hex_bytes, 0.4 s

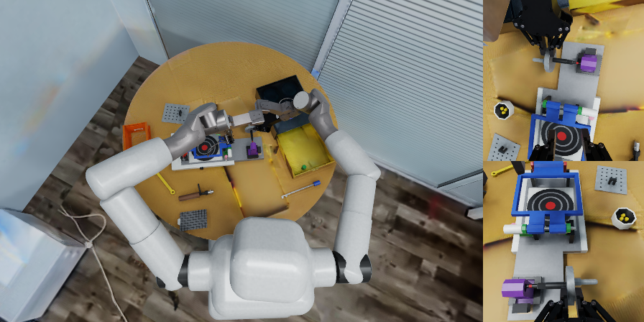R 59 1107 517, -70 71 -5, -8 -1 100, 10. L -42 1006 435, 17 96 23, 26 18 -95, 33. Camera 1227, 0 95 31, 100 0 0

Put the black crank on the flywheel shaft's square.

7FE7667FB800800800FFF800800800800800800855
